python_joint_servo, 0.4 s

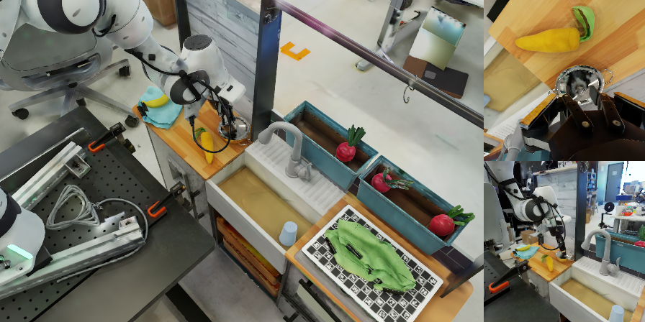R joints 22 63 -16 -99 20 170 31, 650 32 51, 18 -13 -98, 58 82 0, 39. Camera 145 -595 1044, 36 42 -83, 75 -66 -1
arm.servo_j([0.384, 1.095, -0.278, -1.733, 0.355, 2.963, 0.549])
arm.gripper.move(0.039)

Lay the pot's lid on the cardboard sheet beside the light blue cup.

arm.servo_j([0.387, 1.116, -0.283, -1.709, 0.353, 2.955, 0.553])
arm.gripper.move(0.000)
